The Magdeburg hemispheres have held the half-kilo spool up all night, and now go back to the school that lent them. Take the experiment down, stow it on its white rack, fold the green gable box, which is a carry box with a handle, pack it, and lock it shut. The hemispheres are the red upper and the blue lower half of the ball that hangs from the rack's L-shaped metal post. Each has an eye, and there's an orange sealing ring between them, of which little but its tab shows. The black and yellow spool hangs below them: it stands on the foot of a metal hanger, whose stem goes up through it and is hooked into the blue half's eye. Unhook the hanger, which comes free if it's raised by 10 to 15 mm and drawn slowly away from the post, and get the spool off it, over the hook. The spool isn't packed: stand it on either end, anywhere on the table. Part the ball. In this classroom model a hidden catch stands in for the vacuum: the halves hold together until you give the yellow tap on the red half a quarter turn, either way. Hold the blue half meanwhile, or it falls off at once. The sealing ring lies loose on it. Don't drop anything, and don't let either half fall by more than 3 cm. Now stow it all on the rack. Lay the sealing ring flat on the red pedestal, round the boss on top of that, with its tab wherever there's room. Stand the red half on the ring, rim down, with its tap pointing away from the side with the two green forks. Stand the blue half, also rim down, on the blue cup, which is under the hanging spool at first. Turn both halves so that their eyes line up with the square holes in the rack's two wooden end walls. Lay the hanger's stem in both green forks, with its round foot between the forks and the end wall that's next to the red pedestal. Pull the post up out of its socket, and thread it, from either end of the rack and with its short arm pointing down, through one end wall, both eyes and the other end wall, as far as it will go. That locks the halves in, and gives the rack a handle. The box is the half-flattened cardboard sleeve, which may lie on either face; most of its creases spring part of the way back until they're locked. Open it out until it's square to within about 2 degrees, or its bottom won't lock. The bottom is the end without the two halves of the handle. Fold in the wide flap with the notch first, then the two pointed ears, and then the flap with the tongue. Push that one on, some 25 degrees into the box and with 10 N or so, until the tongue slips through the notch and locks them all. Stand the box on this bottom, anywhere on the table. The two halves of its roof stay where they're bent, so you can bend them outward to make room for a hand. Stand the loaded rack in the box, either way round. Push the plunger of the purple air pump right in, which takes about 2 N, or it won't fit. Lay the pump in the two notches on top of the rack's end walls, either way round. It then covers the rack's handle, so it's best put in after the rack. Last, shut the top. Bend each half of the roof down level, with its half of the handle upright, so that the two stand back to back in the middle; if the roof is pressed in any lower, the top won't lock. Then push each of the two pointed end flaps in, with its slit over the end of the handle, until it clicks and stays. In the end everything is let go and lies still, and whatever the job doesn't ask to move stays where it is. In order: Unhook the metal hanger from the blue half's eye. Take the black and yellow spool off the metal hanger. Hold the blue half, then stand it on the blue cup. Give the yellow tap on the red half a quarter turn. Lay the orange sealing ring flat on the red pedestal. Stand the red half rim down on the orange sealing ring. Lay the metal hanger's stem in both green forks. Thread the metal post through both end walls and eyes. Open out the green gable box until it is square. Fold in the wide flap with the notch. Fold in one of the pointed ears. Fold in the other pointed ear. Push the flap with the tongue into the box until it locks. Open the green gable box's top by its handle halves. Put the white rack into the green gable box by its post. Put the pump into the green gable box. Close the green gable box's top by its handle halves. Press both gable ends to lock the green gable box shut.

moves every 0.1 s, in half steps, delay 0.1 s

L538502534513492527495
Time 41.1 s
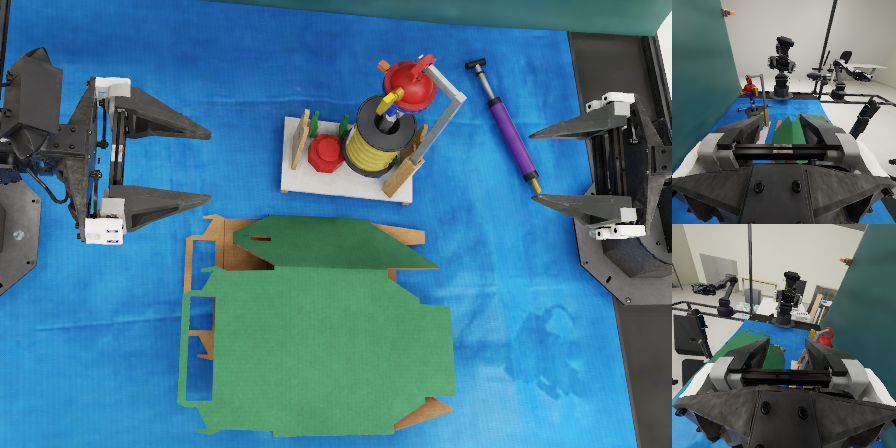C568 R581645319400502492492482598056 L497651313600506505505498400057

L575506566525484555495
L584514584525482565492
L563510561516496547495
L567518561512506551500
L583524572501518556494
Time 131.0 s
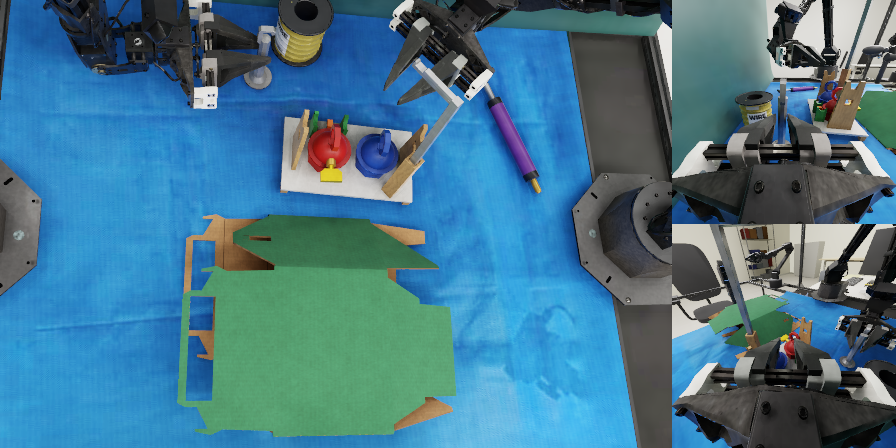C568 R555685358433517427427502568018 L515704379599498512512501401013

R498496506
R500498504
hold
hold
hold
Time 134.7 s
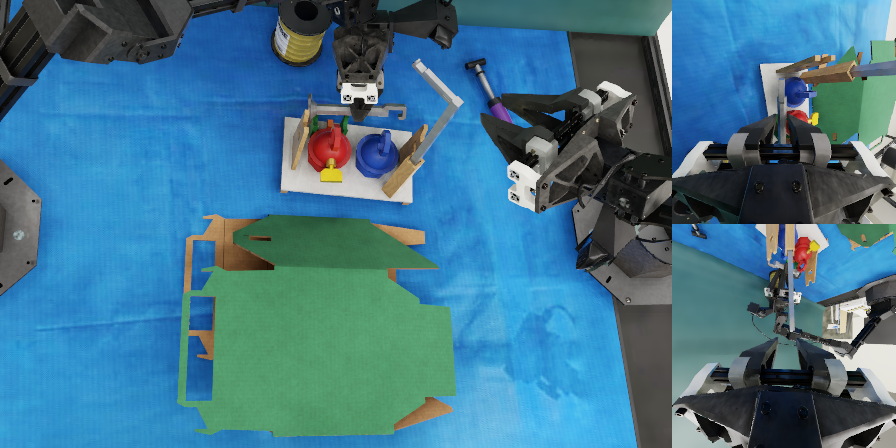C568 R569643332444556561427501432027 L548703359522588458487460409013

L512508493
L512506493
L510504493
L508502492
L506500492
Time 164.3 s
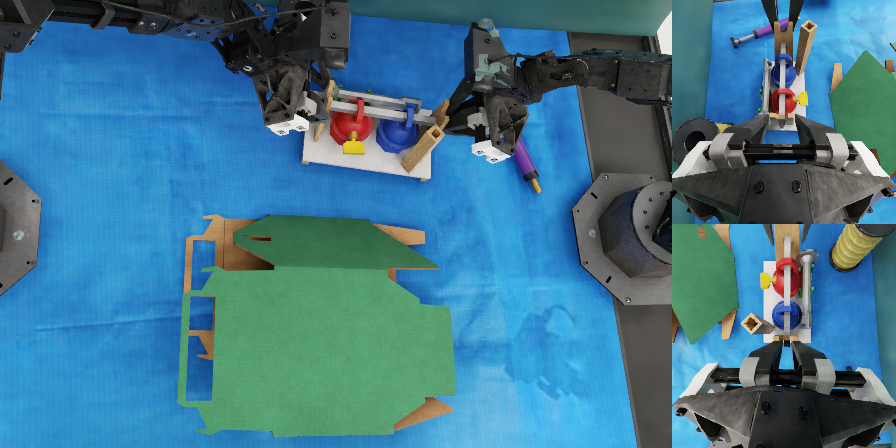C568 R577702357449586501505501600010 L536700360569572498495502400040

R496500496 L504498496
L504498496
L504498496
L504498496
L504498496
L504498496
L506498496
L504498496
L504498496
R498500498500500502517 L504498496498498500517
R496500498500500502517 L506498496498498500517
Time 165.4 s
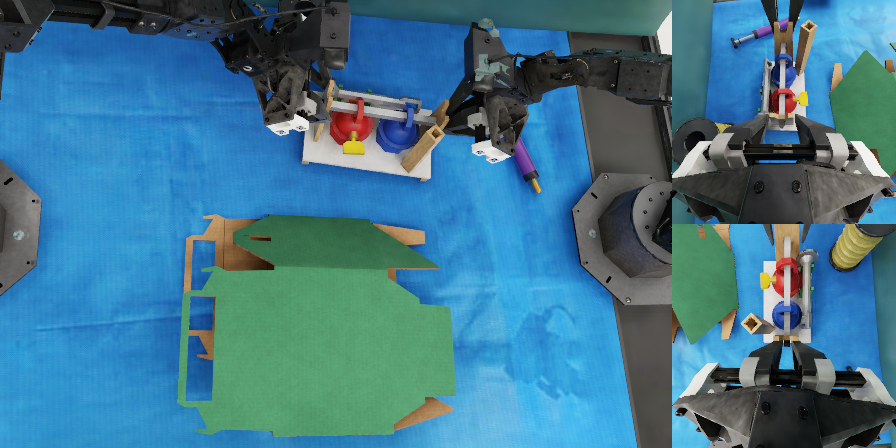C568 R577702357449586501505501600012 L536700360569572498495502400041

R498500498500500500514 L504498496498498500515
R498500496 L500498510
R500502494 L495500514498494500500
R500502492 L495500512
R500502494 L496498510
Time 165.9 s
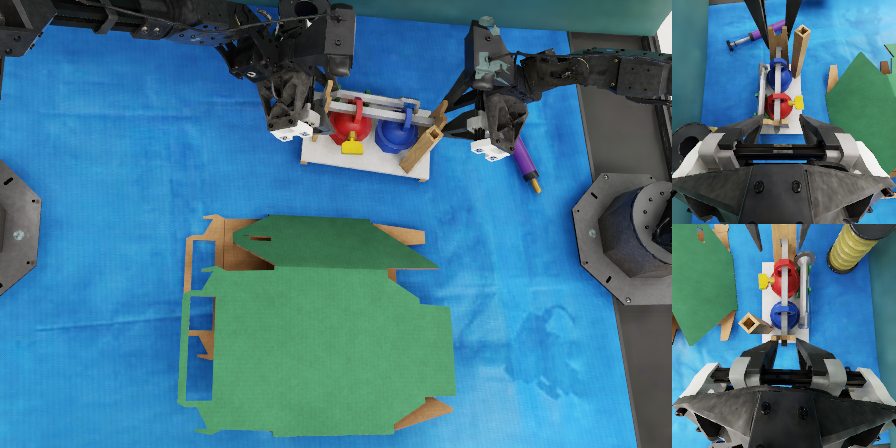C568 R577702358448586502506501600026 L538700357569572497494502400055

R500502494 L494504510
L496504506
R508474500500500502500 L474490503
R516446505 L452476500498500504500
R532442498500504502500 L434468491494500502500
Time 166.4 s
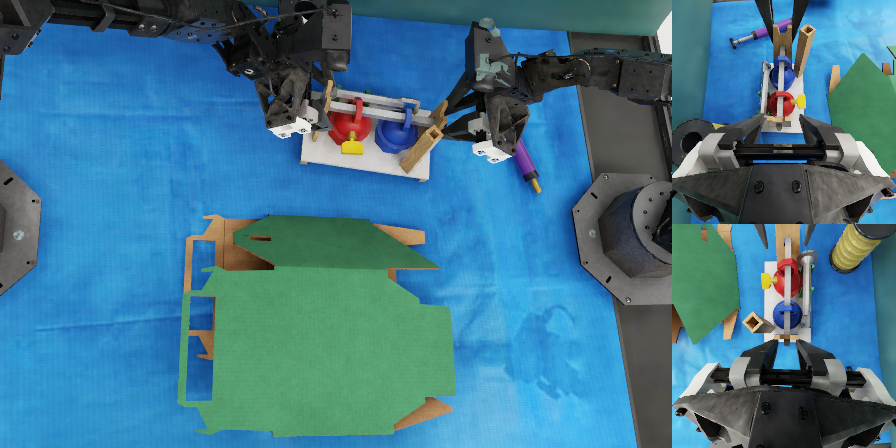C568 R577699356448586500504502600026 L535699359569572497496500400055

R549456490498508498500 L431470481490500498500
R544478460488524509500 L428498448473500489500
R535496432479540521500 L428524422457500478500
R519510403466556536508 L427544402447490469500
R510518384458562546508 L429548396448478465500
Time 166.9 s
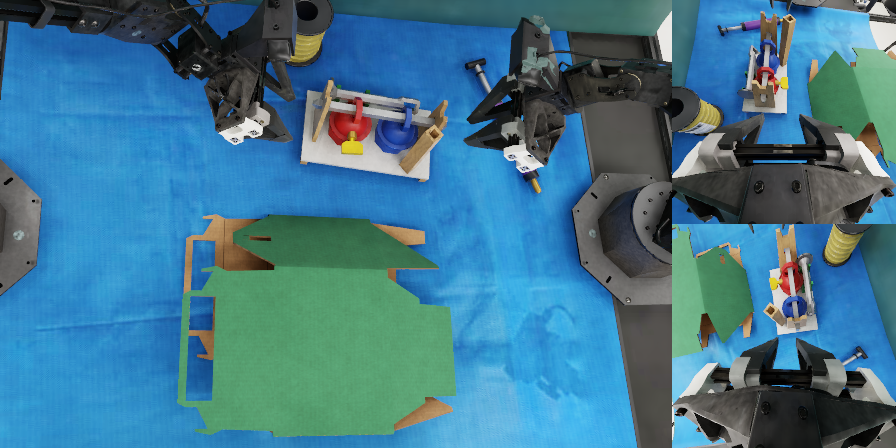C568 R584692346439579504527517595029 L520700347576562483495480402055

R510526378448558545509 L431550394461472470500
R510528378444550541505 L431554392473470475500
R512530380440542533507 L429558392499476486500
R510528380440534529506 L429562392520482497500
R504524374445526527508 L427562396548498506500
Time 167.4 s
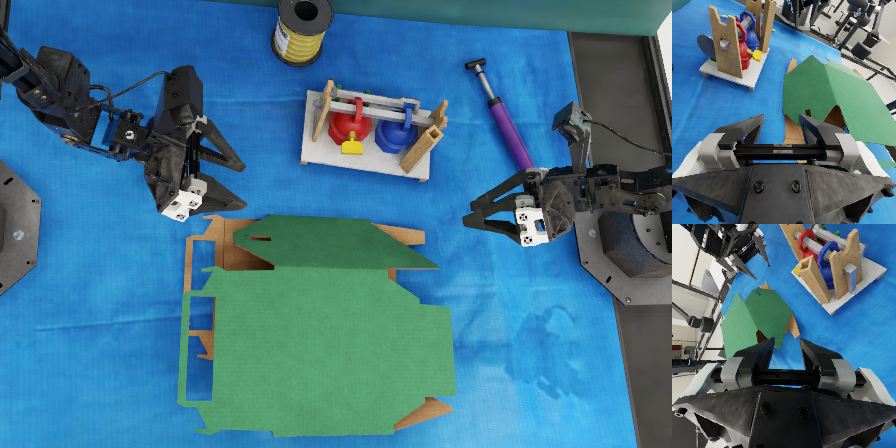C568 R583696317418558500548567556041 L507711326589545493507471404055

R498518370449522528505 L423564400569512513500
R502522368454518530507 L447542439550508510500
R504524370456518534506 L471518477522502505500
R510526376456518544508 L482506505506496502500
R516528381457516552505 L482506501
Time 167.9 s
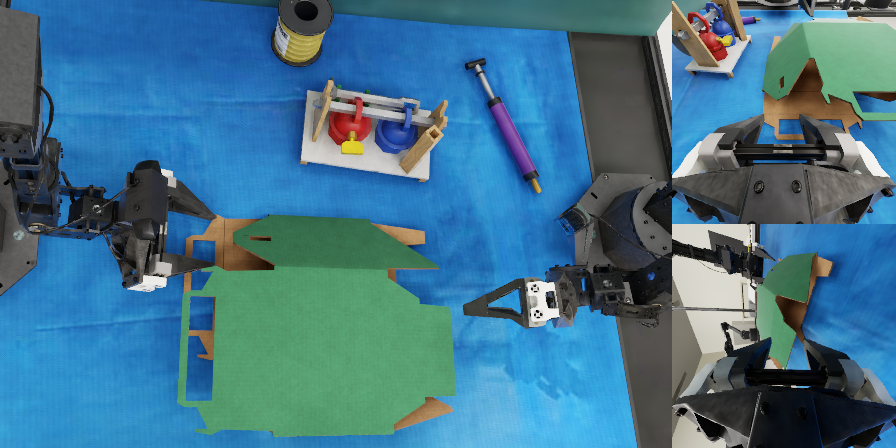C568 R584702286407536496536593512053 L501717314588548503504501400055

R513518435478510537500 L482508497
R507508484497504518500 L482508495
R499502516504504504500 L482508495
R497498516506504502500 L482508495
R497498516 L486506495
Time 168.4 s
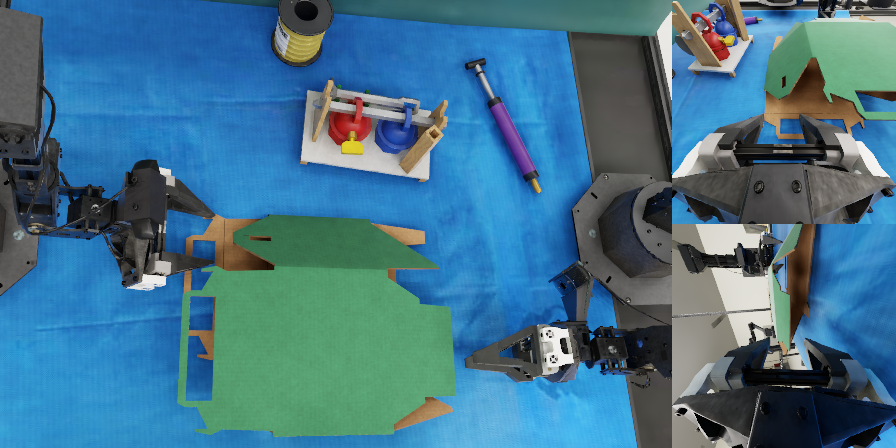C568 R586704277402521496521598500055 L500717314587549504503501400055

R497500514 L490502498
R499500514 L494502498
R499498514
R499500512
R500500510
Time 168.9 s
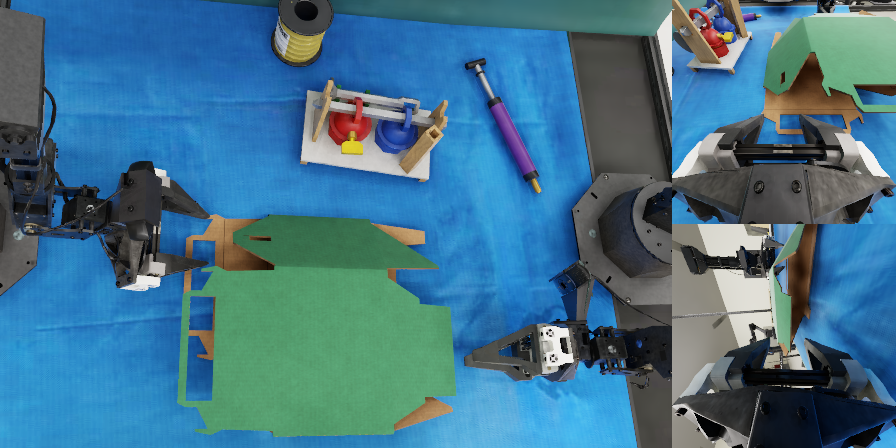C568 R585704277402520497520598500055 L499718314587550503503502400055

R500502506
R502500504
hold
hold
hold
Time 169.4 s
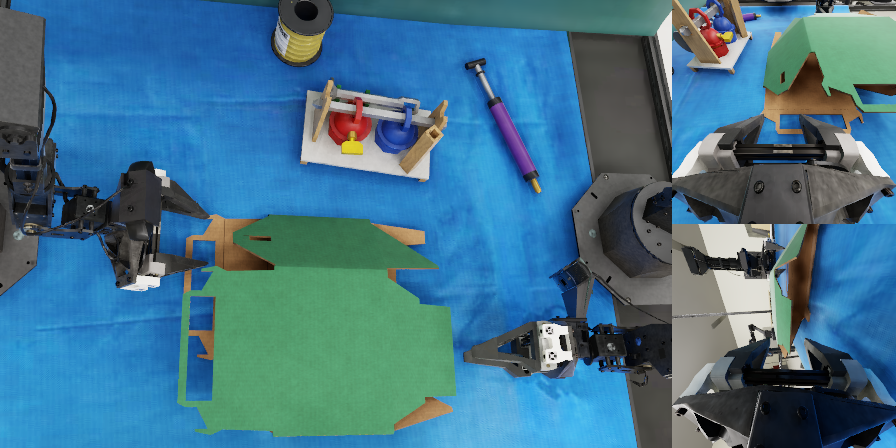C568 R585704278402521498520598502055 L499718313587550503503502400055

hold
R480500499498500500500 L522500499
R458500500496500500500 L544502498500500498500
R446500501 L552502499
R444500495 L548504496
R448502491 L532510500
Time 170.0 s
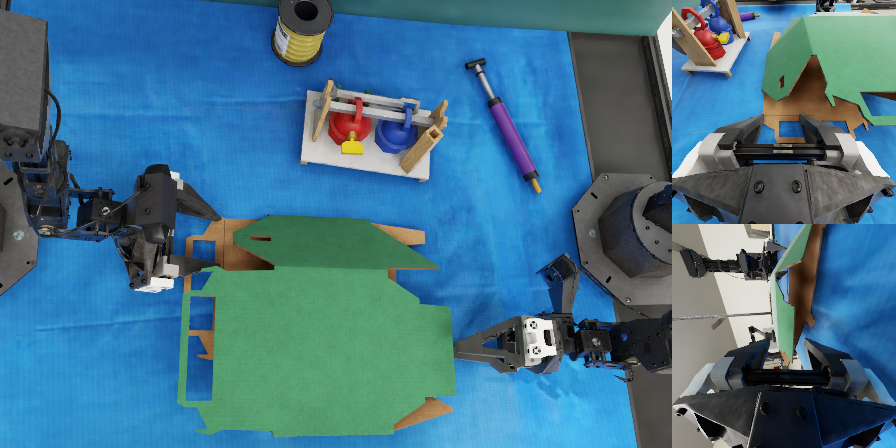C568 R578704280402521498521598501055 L504719313586550503503502400055

R452500492 L520514499
R460498490 L514512501
R468500490 L514508501
R472500491 L510512502
R474500493 L506514502
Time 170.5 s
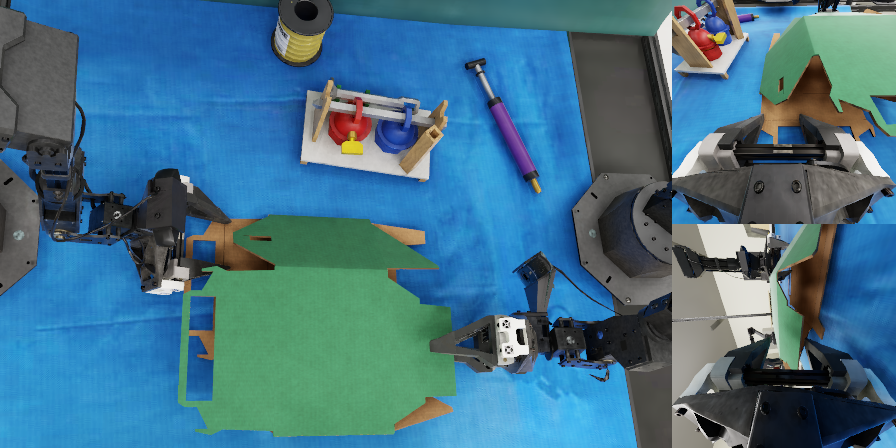C568 R571704279402521498521598501055 L506721313588548503502502400055

R476500495 L506516500
R478500493 L504518502
R482498491 L502520502
R490498492500500502500 L496522502500500508500
R498500494 L494520500500500508500
